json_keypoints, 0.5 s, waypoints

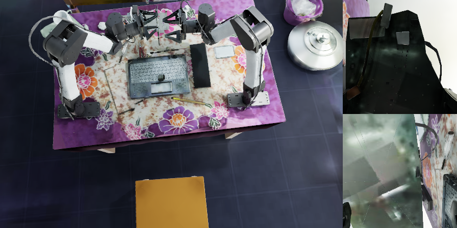R 325 -35 161, 4 100 -6, -9 -6 -99, 98. L 347 14 180, 33 -94 -2, 0 -2 100, 84. Camera -312 -16 987, 26 -2 -96, -7 -100 0
{"right": {"points": [320.0, -155.1, 168.2, 330.4, -32.1, 219.5, 319.8, -38.7, 102.5]}, "left": {"points": [308.0, 127.4, 182.0, 347.1, 13.1, 232.2, 347.4, 14.9, 128.2]}}

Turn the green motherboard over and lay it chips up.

{"right": {"points": [292.8, -209.0, 191.2, 326.9, -82.7, 219.0, 298.9, -105.6, 106.5]}, "left": {"points": [323.9, 139.6, 178.2, 332.5, 13.5, 202.5, 351.7, 31.9, 113.4]}}
